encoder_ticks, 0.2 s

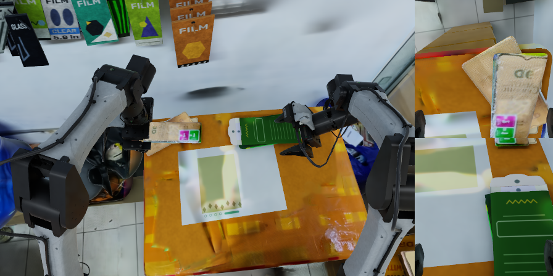R joints -4 125 93 -67 -51 -99, 392 -204 92, -4 78 -63, 100 3 -3, 98. L joints -18 124 110 -74 1 -109, 402 174 101, 1 -2 -100, 100 1 1, 97. Camera 47 5 843, 41 0 -91, -1 -100 0
2007,3469,3110,1288,1471,925,98,1840,3464,3295,1203,2058,811,97

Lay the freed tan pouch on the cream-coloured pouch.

2001,3445,3093,1294,1473,925,98,1842,3464,3269,1210,2061,812,98
